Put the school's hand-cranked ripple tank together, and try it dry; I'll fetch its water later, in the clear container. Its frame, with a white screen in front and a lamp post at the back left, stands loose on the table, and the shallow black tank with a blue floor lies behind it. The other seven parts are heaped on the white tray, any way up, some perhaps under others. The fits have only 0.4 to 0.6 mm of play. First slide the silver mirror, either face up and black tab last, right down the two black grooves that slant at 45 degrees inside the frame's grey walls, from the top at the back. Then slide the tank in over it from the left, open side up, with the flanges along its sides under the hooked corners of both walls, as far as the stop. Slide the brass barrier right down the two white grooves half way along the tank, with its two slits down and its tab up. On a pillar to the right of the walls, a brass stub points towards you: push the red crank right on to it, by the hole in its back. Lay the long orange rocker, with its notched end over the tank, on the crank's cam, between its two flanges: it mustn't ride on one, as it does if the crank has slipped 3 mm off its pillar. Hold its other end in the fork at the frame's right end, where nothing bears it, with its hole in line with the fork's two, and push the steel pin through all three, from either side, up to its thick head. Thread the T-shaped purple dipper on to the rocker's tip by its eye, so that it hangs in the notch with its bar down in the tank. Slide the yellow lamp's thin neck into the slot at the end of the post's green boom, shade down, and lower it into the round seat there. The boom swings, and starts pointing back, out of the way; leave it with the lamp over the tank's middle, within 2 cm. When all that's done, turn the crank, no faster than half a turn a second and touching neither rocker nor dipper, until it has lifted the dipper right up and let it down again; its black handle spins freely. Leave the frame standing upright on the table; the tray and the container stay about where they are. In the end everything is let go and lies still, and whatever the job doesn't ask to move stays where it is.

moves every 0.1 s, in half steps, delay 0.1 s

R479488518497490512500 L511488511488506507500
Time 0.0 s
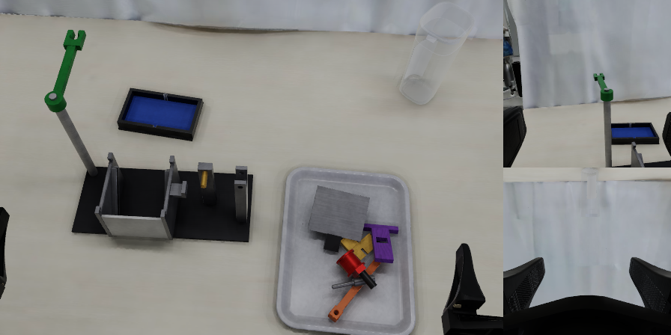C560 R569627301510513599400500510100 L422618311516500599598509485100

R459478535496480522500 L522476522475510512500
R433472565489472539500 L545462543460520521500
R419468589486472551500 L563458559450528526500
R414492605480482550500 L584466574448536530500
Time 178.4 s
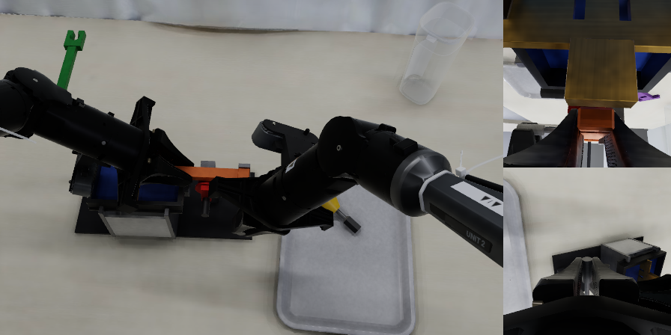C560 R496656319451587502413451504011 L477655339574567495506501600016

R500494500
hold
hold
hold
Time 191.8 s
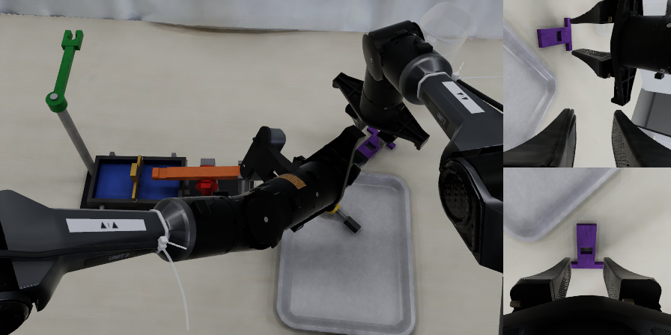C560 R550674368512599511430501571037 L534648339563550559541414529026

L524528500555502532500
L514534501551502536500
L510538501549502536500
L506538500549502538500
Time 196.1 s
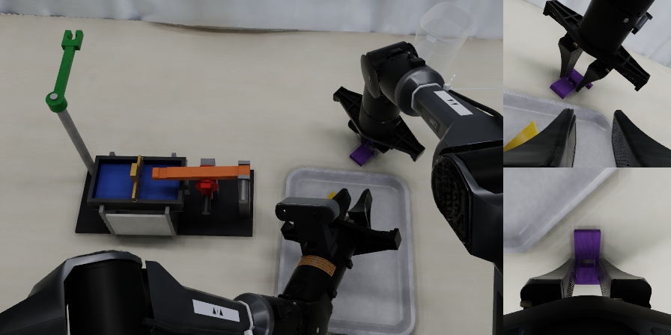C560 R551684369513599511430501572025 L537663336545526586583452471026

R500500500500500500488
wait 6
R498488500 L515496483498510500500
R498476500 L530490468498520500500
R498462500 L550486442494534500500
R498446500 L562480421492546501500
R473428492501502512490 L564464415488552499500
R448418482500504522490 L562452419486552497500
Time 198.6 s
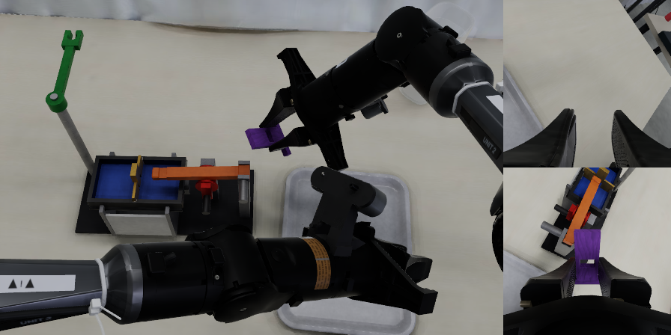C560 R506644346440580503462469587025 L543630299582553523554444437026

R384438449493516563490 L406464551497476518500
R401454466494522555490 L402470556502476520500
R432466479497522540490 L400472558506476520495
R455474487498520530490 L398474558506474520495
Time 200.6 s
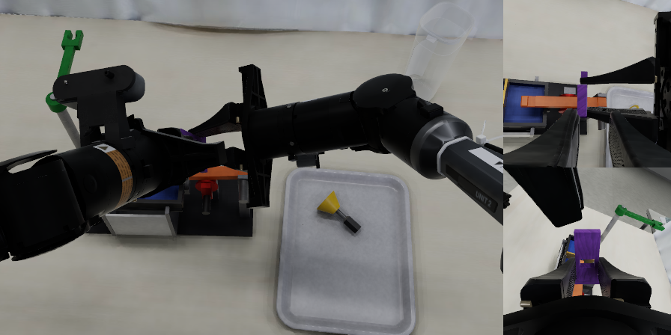C560 R482632335412546510493466594025 L480617327529571564595469492022

L482504501498494502500
L482502501
L486502501
L490502501
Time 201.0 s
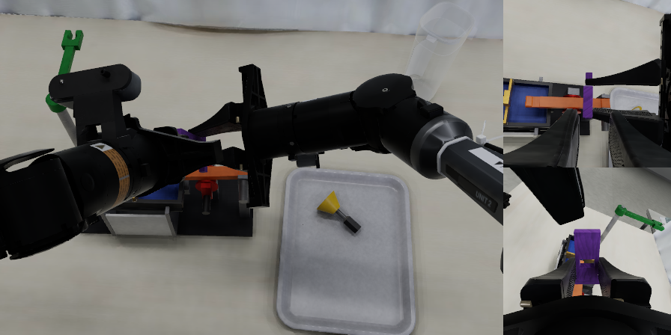C560 R482632335412546510493466594025 L478617327527572564595470493022

L494502498
hold
hold
hold
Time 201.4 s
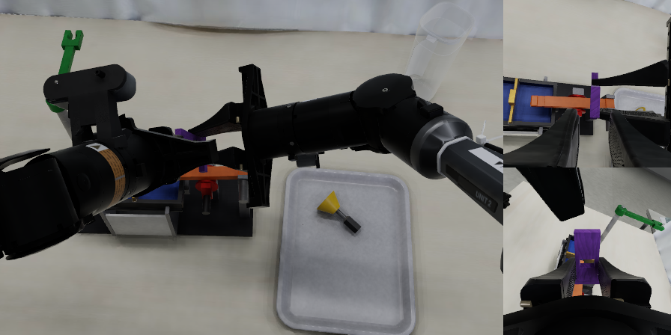C560 R482632335412546510493466594025 L477617327526572564595470494022

hold
L507510512
L512520521
L518530529
L525536532
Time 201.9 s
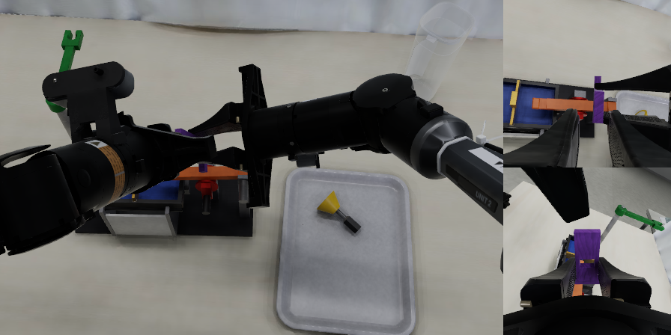C560 R482632335412546510493466594025 L477618329526572564595470496022

L522530526
L517522519
L515514513
L513512511
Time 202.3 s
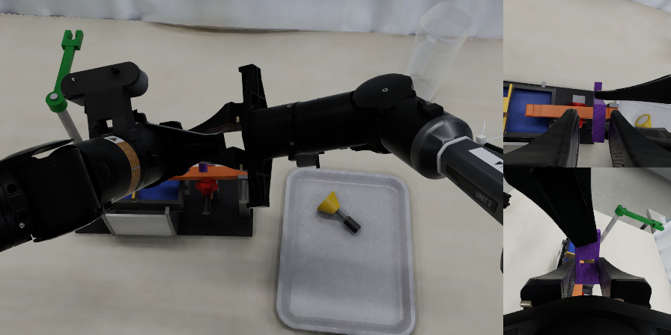C560 R482632335412546510493466594025 L478622332525572564595470496022

L513510509
L510508505
L510506505
L508506503
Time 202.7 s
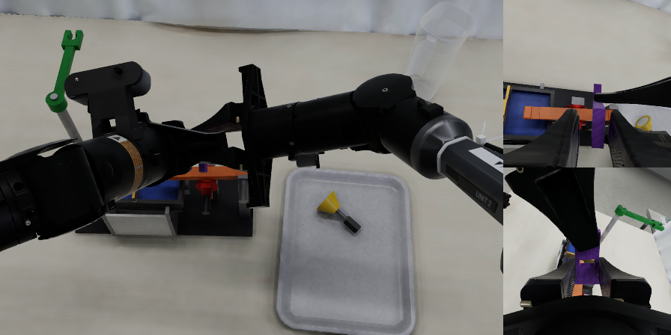C560 R482632335412546510493466594025 L479623333526572564595470496022

L510506503
L510504503
L508504503502502500479
L506502502502500500479
L504500500502500500491
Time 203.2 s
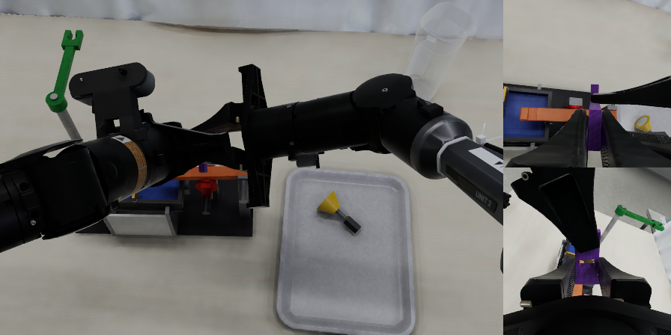C560 R482632335412546511493465594025 L480624334526572564595470495009

L500502502500498502494
L498502502500498500494
L498502500500498500494
hold
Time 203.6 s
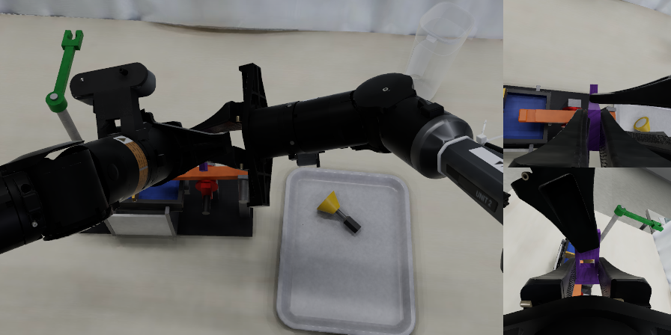C560 R482632335412546511493465593025 L480623334526571565595470495008

hold
hold
hold
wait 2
R500500500500502500514
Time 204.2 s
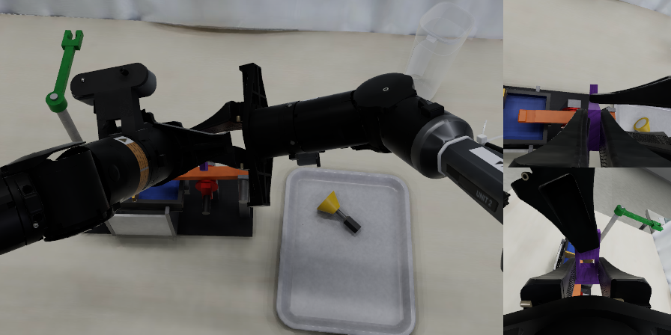C560 R482632335412546511493465593025 L480624334526571565595470495007

R500500500500502500511
R500500500500500500508
hold
L500496500
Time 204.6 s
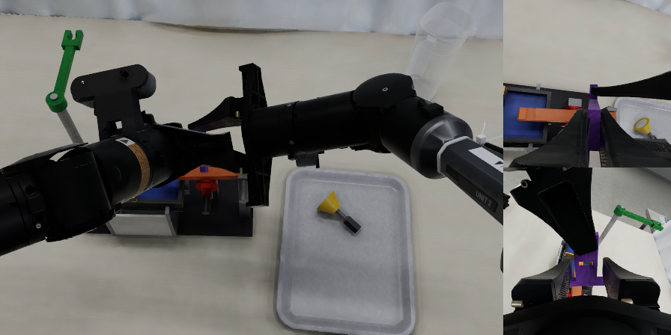C560 R482632335412546511494466594036 L480624334526572565595469496007

L500496500
hold
hold
hold
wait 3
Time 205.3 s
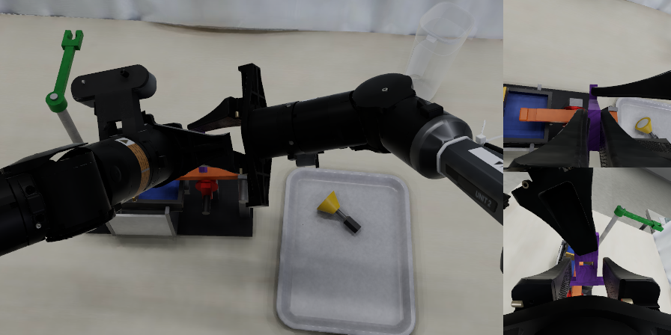C560 R482632335412546511493465594036 L480624334526572565595470496008

hold
R516494499
R530490498500502498500 L500498502
R550480494
R564472493
R563486489509496489500 L485502511495498508494
R555500488519492481500 L465508521491494519494
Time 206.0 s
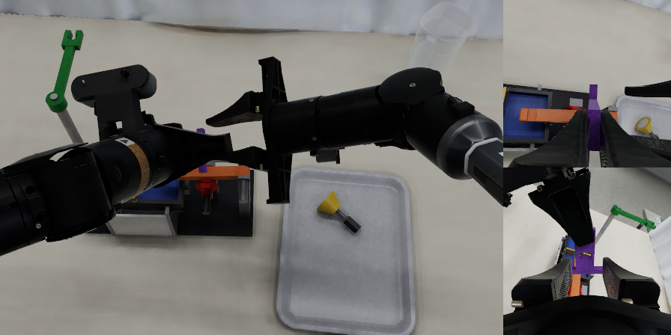C560 R489628334412547512493464593036 L480624334525572565595471495008

R559516483536486467500 L444516528482494529494
R569522483545482458500 L430526529473494538494
R581524488552480452500 L427532522465500539494
R588524495556480450500 L431536513459504535494
